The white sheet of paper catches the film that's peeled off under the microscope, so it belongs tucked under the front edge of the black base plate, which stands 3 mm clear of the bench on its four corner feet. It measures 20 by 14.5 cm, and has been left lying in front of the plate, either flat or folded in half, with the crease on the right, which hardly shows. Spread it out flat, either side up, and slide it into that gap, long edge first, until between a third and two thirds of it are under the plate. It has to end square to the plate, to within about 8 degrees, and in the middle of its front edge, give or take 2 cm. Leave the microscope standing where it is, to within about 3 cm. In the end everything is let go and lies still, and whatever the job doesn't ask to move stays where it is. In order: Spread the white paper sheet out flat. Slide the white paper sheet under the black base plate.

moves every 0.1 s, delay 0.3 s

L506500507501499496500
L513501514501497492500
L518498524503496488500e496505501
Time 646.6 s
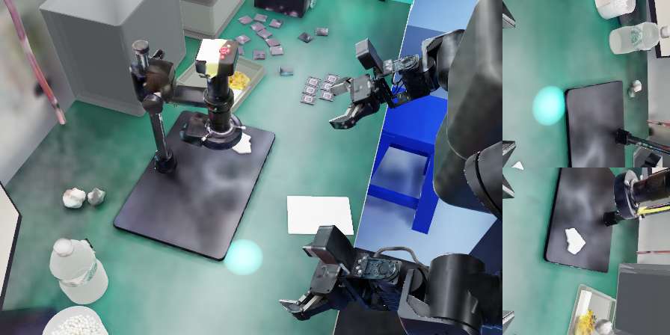C552 R542691445418556508511502599107e666632425 L515696341428560536542497591107e628633292

L522498529504495485500e493509503
L513496520502498492500
L513496521503498492500
L521500524503496486500e496513518
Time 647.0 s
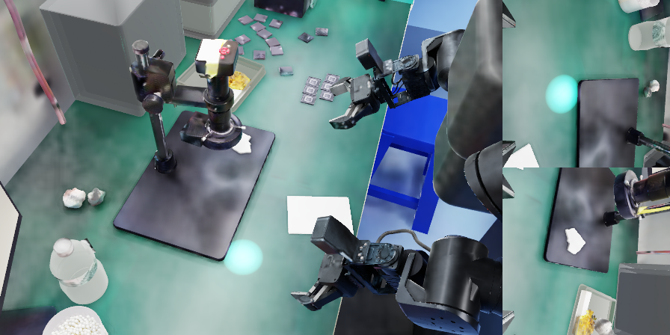C552 R542691445418556508511502599107e666632425 L523698348438571533535488593107e628634295

L512496521503497491500e493511509
L510497519502497492500
L520500524502496487500
L513497521503497491500e496510518
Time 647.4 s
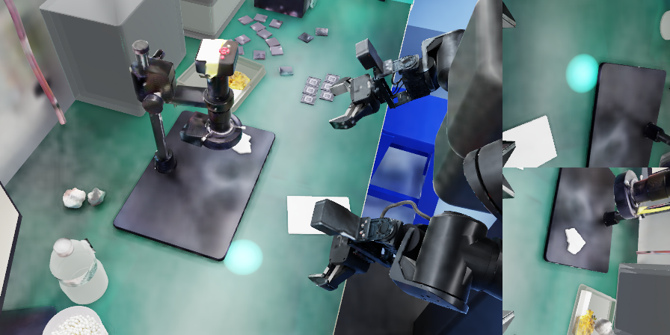C552 R542691445418556508511502599107e666632425 L530697356447578533529480594107e626638300

L511498519503496491500
L518502520502495487500
L513501516501497491500
L510501514501498493500
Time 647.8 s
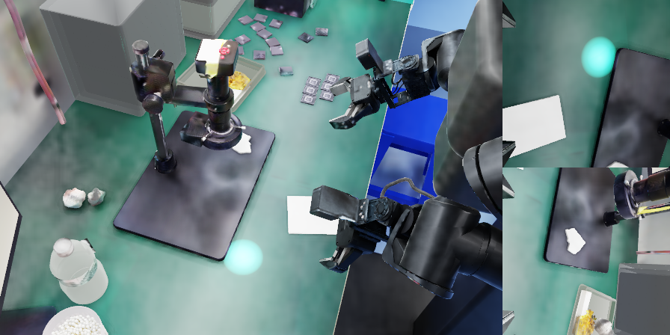C552 R542691445418556508511502599107e666632425 L536697364458584533522474594107e625641306

L513501516502498492500e491507499
L511501514502498493500e491506498
L509502511501499494500
L507501509501499495500
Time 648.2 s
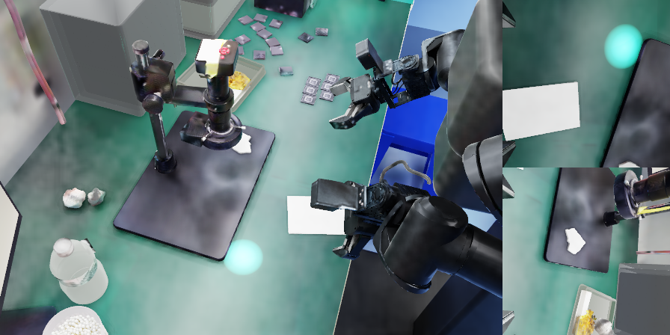C552 R542691445418556508511502599107e666632425 L543698371470589533512469594107e621645308

L506500508501498496500e494503495
L505500506501499497500e492503489
L505501506500500497500
L504501505500499497500
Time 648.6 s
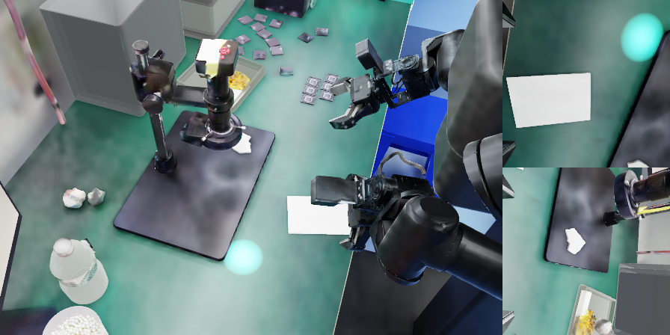C552 R542691445418556508511502599107e666632425 L546698375476591533506467594107e619646309

L504500507501499497500e491503488
L505500505e487504482
L503501503
L502500502
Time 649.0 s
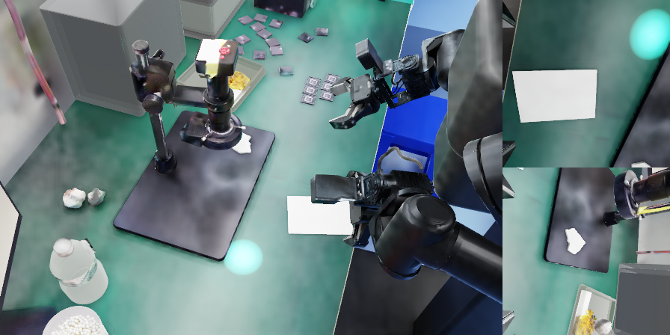C552 R542691445418556508511502599107e666632425 L548698377479592534504466594107e618647307

hold
hold
hold
L495506500500500499471
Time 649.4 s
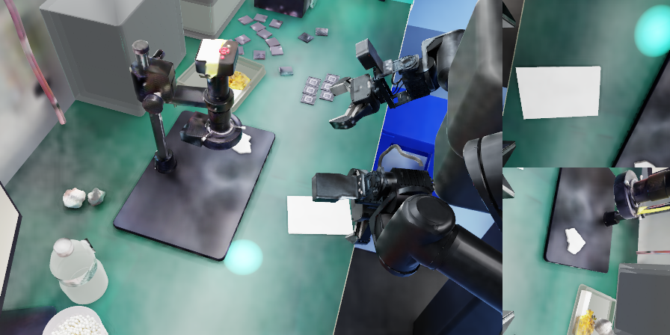C552 R542691445418556508511502599107e666632425 L549698378480592534504466594107e615648303

L490512501500499500471
L484519501500498501460e479508487
L484522502501499500466e474509483
L487523501500501500460
L490519502500500501461
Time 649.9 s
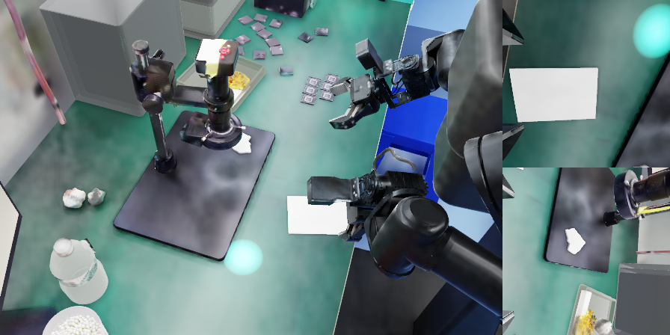C552 R542691445418556508511502599107e666632425 L546703378479592534502466594073e612650303

L493515502500499501475e483503488
L497508501500499500489e482502484
L499508500
L499509501
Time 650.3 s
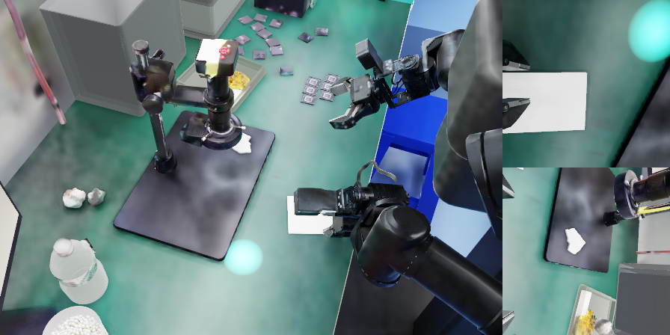C552 R542691445418556508511502599107e666632425 L541711379478591534501465594023e605652299

L498509501
L498507501e489501492
L499505501e488500490
L500505500
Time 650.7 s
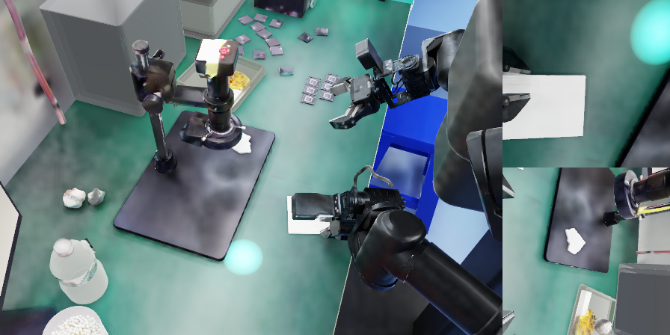C552 R542691445418556508511502599107e666632425 L541714379478592534502466594021e601652295

L500506501
L500506501
L500503501
Le495500496
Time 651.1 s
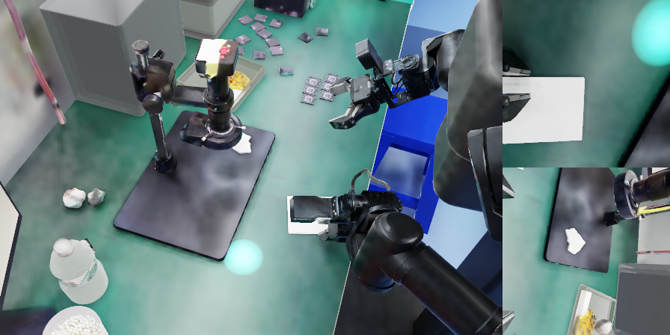C552 R542691445418556508511502599107e666632425 L540716379478592534502466594021e598652293

Le495500496
hold
hold
hold
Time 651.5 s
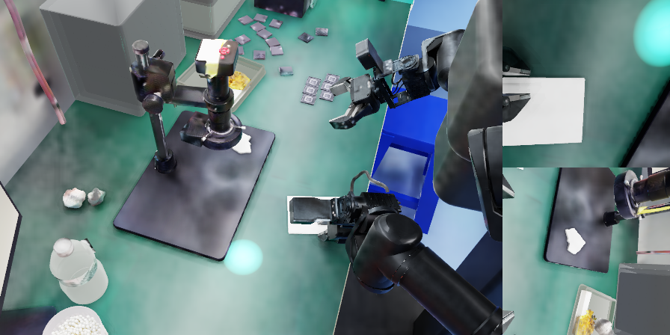C552 R542691445418556508511502599107e666632425 L540717379478592534502466594021e597652293

L500501500500500500495
L500500500500500500495
L500500500500500500495
L500500500500500500495
L500500500500500500495
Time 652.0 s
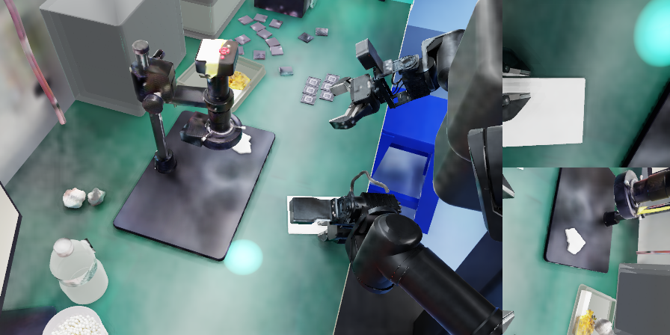C552 R542691445418556508511502599107e666632425 L540717379478592534502466594018e597652292

L500500500500500500495
L500500500500500500495
L500500500500500500495
L500500500500500500495
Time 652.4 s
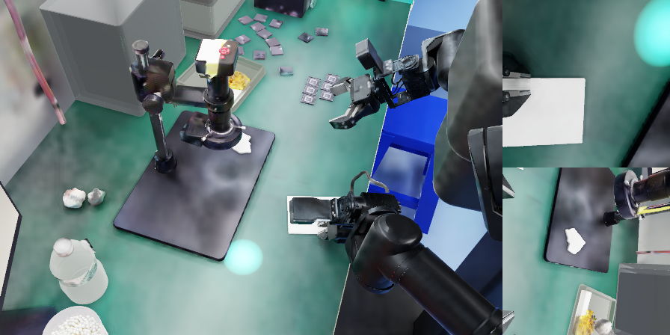C552 R542691445418556508511502599107e666632425 L540717379478592534502466594012e597652292

L500500500500500500495
L500500500500500500495
L500500500500500500495
L500500500500500500509
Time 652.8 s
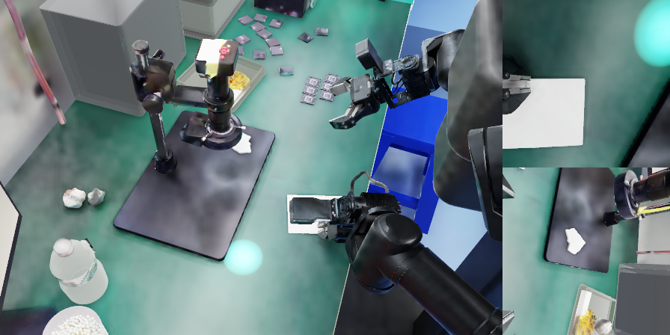C552 R542691445418556508511502599107e666632425 L540717379478592534502466594008e597652292

hold
hold
hold
L500492501501500500500
L500484501503500500500
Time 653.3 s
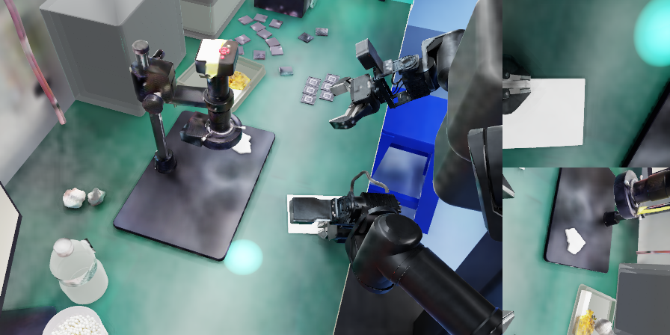C552 R542691445418556508511502599107e666632425 L540717379478592534502466594008e597652292

L500474505504500501500
L500470508504500500500
L500469515505500500500
L499472518505500501500
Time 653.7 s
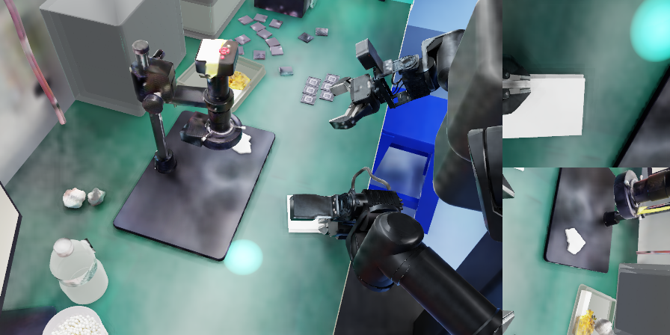C552 R542691445418556508511502599107e666632425 L540711380478590536502463593008e597652292

L500483513503500500500e495502502
L500494505e494501498
hold
hold
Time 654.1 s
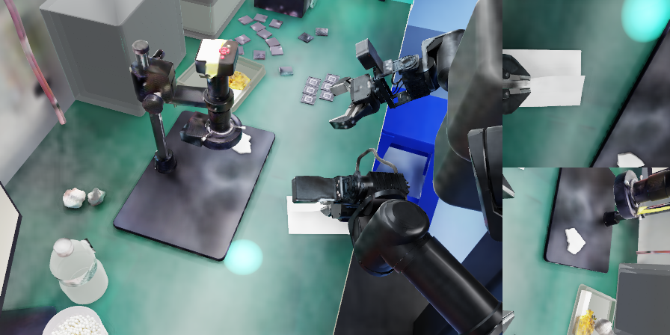C552 R542691445418556508511502599107e666632425 L541701386479588542501457590008e597653293

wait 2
L500494508502500501500
L500487517504501501500
L501483528505501500500
L500485534506500500500
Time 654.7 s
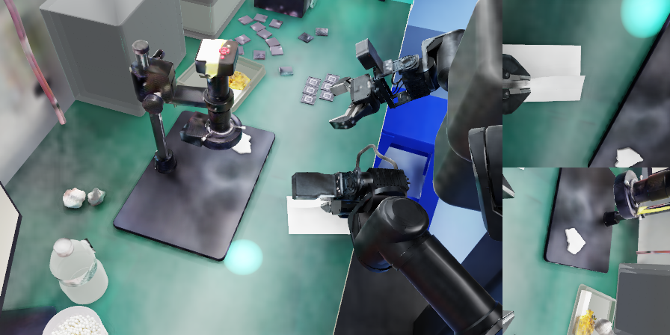C552 R542691445418556508511502599107e666632425 L540700386478588542502457590008e596653294

L501489529505500500500e488507512
L501496529504500500500e485507510
L501501534505501501500
L501501533505501500500
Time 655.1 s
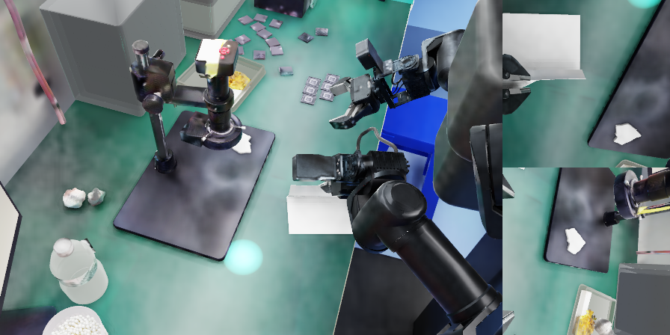C552 R542691445418556508511502599107e666632425 L541695398478585548501451587008e594656301

L501508530505500500500
L500514532505500500500e484505511
L503516528504500499500e480505507
L500519523504501501500
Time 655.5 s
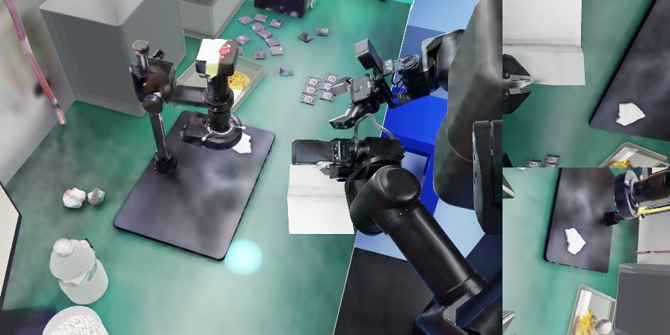C552 R542691445418556508511502599107e666632425 L541696409478582553503446584008e591658305

L501522518504501501500
L501520514503500500500
L501513510e487502501
L500511507502500499500e483501497
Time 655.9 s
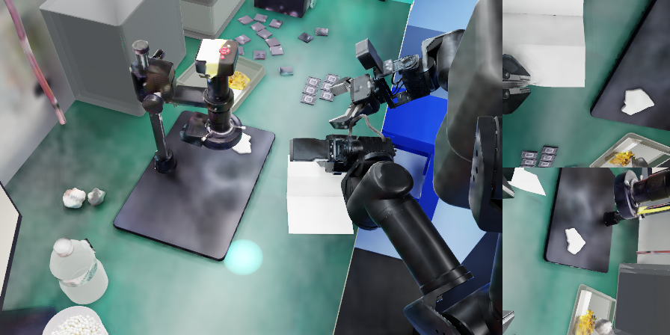C552 R542691445418556508511502599107e666632425 L541704420478577559503440580008e585660309

L500511505
L500511503
L500509503501500501500
L500506504e490500497
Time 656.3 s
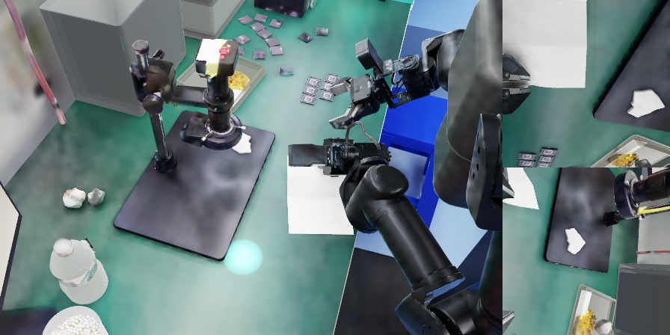C552 R542691445418556508511502599107e666632425 L541709423478576561502438578008e582660310

L501505503501500500500e487500496
L500505502501501500516
L500506501501501500516
L500507501501500500511
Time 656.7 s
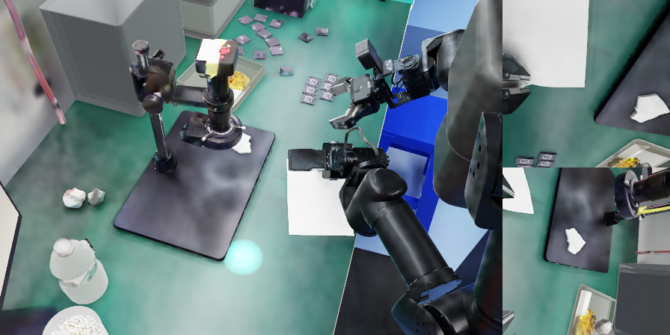C552 R542691445418556508511502599107e666632425 L541712425478575562502437577008e580660310

L500504501
Le493500498
Le493500498
hold
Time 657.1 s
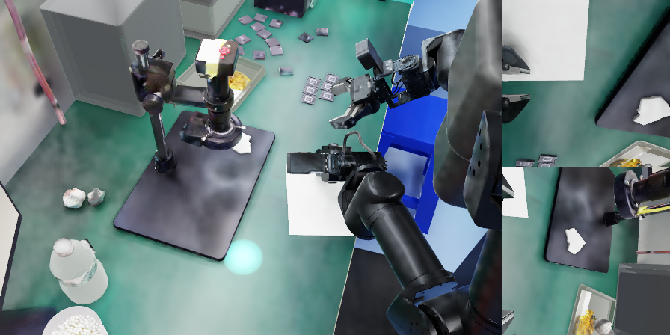C552 R542691445418556508511502599107e666632425 L541715425478575563502436577023e578660309

hold
L501493491496500500500
L501485483493500501500
L503483476492500501500
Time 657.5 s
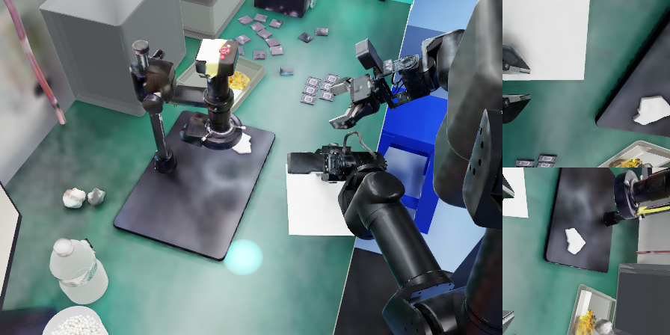C552 R542691445418556508511502599107e666632425 L541714425478574563502436576023e576660308

L505487469490500500500
L505491473491500500500
L504494472491500501500
L505496467490500501500
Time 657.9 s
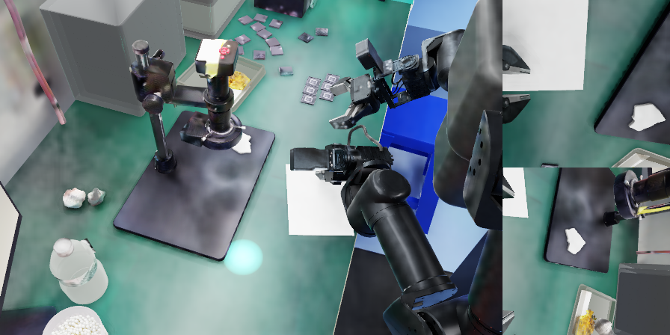C552 R542691445418556508511502599107e666632425 L542710417478581554502445584023e577659305

L505498472492500500500
L505500472491500500500
L506501467489500501500
L505501472491500501500
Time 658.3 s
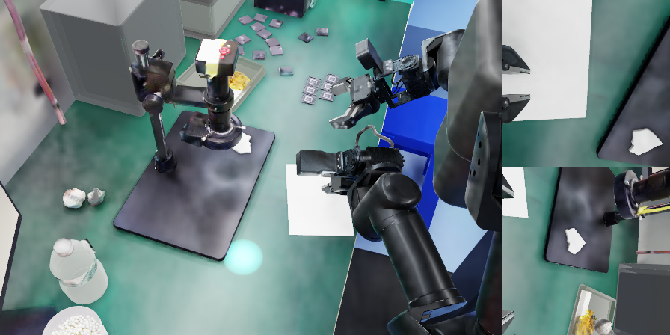C552 R542691445418556508511502599107e666632425 L544708403477588541502459591023e577658298

L505503476493500500500
L504504477493500500500
L503504479493500500500
L502502484495500500500
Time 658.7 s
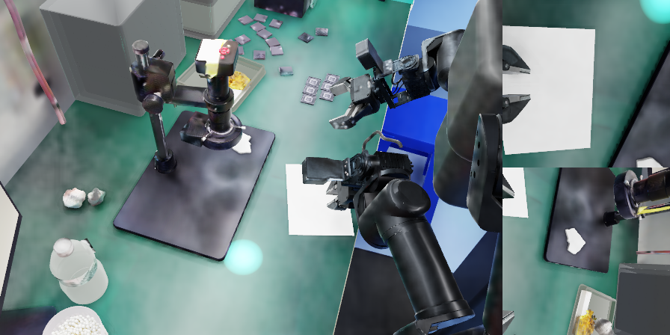C552 R542691445418556508511502599107e666632425 L546709391476593528503472596023e578656293

L502502487496500500500
L502503490497500500500e508499498
L501503492497500500500e509499499
L501502493
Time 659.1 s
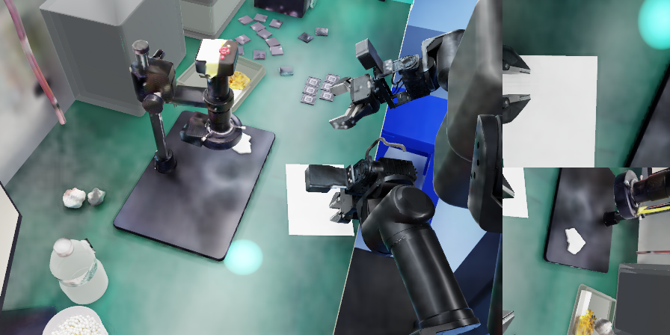C552 R542691445418556508511502599107e666632425 L546710385476595521502479598023e578655290

L500502494498500500500
L501502494
L501503494498500500500
L501502495
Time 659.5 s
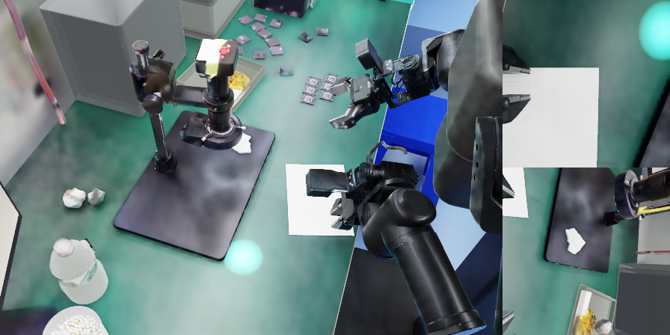C552 R542691445418556508511502599107e666632425 L547711381476596517503483599023e580654289

L500501498
Le505500502
Le505501502
hold
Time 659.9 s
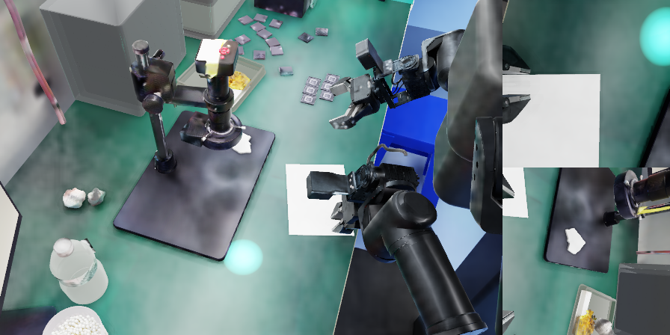C552 R542691445418556508511502599107e666632425 L547712379476596515503485599023e580654288

hold
hold
hold
hold
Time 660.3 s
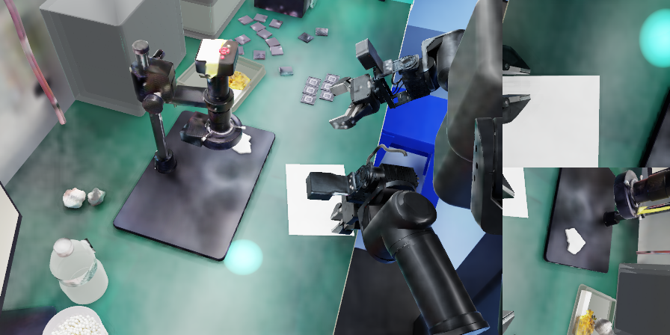C552 R542691445418556508511502599107e666632425 L547712379476596515503486599023e581654289

L501504499
L501508498499499500500
L501508497
L502506499
L502506500
L502507500
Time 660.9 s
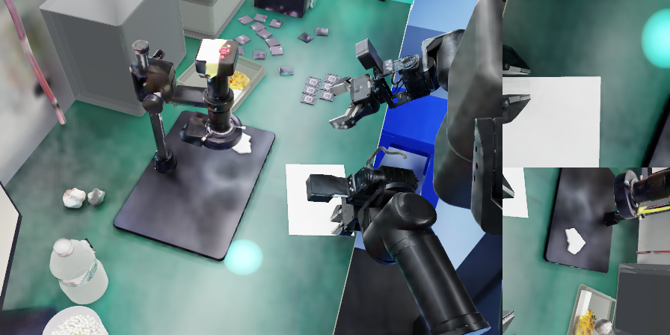C552 R542691445418556508511502599107e666632425 L547714379476596514502486599023e582654289

L501506500e509501504
L501506500e510501505
L501507499
L500504499499499500477
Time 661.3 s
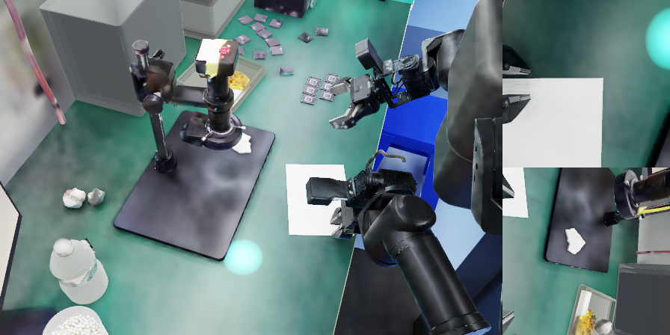C552 R542691445418556508511502599107e666632425 L547716379475596514503486599023e583654289

L500501499499499500477
L500500500500499500487
L500501499500500500493
L500501500500500500493
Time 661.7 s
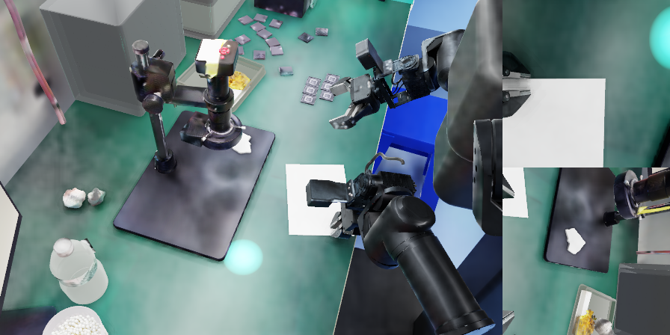C552 R542691445418556508511502599107e666632425 L547718379476596513502487599008e585654290

L500501499500500500493
hold
hold
hold
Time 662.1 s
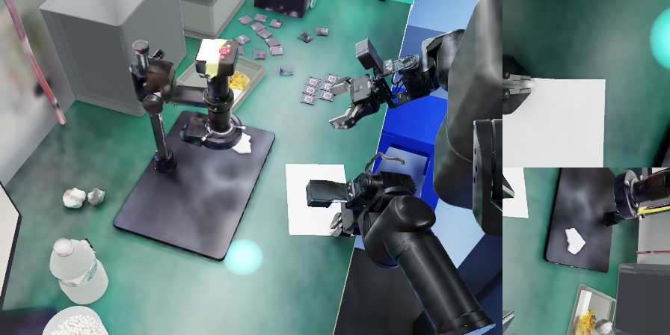C552 R542691445418556508511502599107e666632425 L547718378476596513501486599009e584654290

hold
L494500499500502500493
L488500497500504500493
L474499495500508501493
L466499493500511501493
L458499493499511502493
L457499494499510502493
L464498496500508502493e475499502
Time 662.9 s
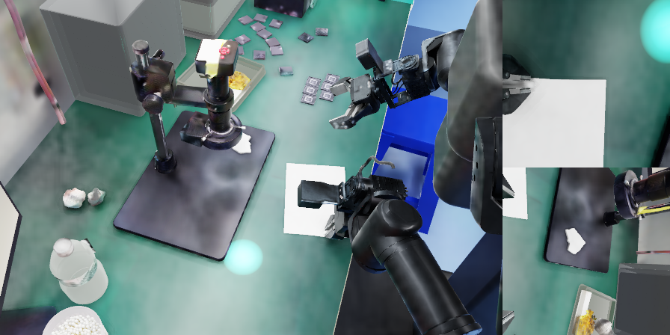C552 R542691445418556508511502599107e666632425 L542718377478596516510486598009e579654288

L464498498500507501493e477499505
L464499501500507500493
L463498502500506502493
L466498504500504501493
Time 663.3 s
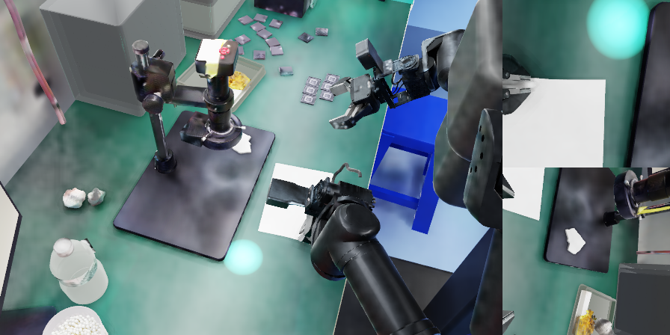C552 R542691445418556508511502599107e666632425 L528719375481596519526486596009e565653288

L468499506500503500493
L477498506
L481498506
L484499507
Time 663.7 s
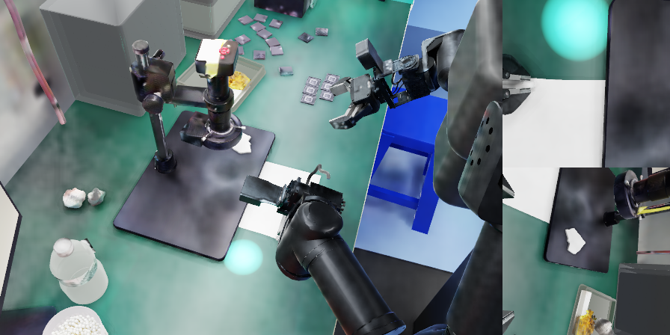C552 R542691445418556508511502599107e666632425 L514719376482596520532487594009e556652291

L483499507
L487499506
L490499505
L492499505
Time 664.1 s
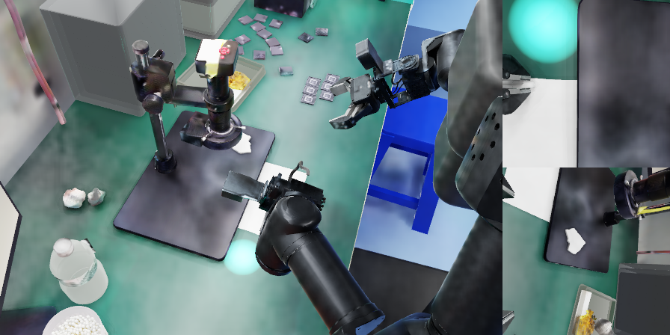C552 R542691445418556508511502599107e666632425 L508718378481596520533487594009e551652295

L493499504
L494499504
L494499504
L494499504
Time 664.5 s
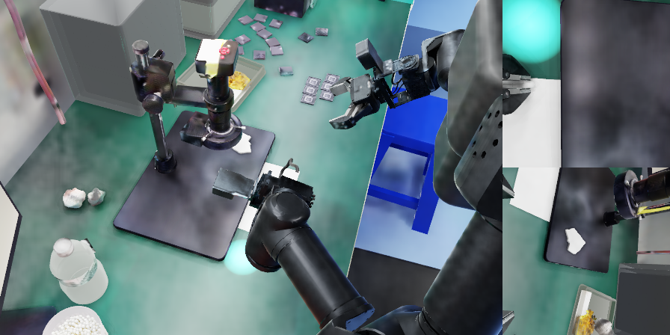C552 R542691445418556508511502599107e666632425 L504718379481596520532487594009e548652297

L496500503
L498500503
L500500502
hold
